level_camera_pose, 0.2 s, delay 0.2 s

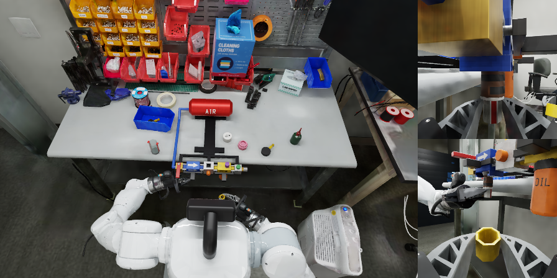R 75 1137 437, -80 -1 60, 60 -1 80, 23. L -62 1100 543, 95 -21 22, 22 0 -98, 18. Camera 1061, 1 83 56, 100 -1 0
R519784359420499560560499580023 L484775386595479522522500402018

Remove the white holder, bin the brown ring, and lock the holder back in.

R519784359420499560560499580000 L484775386586479547548500412000
